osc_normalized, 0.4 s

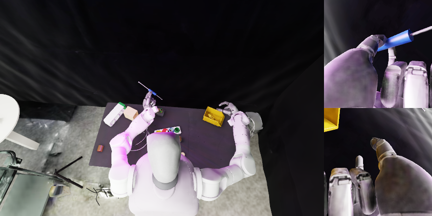R 585 -417 208, 35 71 -61, -80 56 20, 36, tips -46 -73 199, -44 -118 199, -25 -78 97, -4 -80 91, 14 -84 82. L 698 131 243, 73 -39 56, 65 14 -75, 14, tips -39 90 190, -40 115 191, -22 83 95, -3 85 90, 15 90 78. Camera -93 -1 1357, 50 3 -87, 4 -100 -1

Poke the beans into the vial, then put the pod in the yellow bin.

[0.000, 0.000, 0.000, 0.000, 0.000, 0.000, 0.19, 0.000, 0.000, 0.000, 0.000, 0.000, 0.000, 0.000, 0.000, 0.000, 0.000, 0.000, 0.000, 0.000, 0.000, 0.000, -0.069, 0.187, -0.520, -0.336, 0.404, 0.231, 1.00, 0.000, 0.000, 0.000, 0.000, 0.000, 0.000, 0.000, 0.000, 0.000, 0.000, 0.000, 0.000, 0.000, 0.000, 0.000]
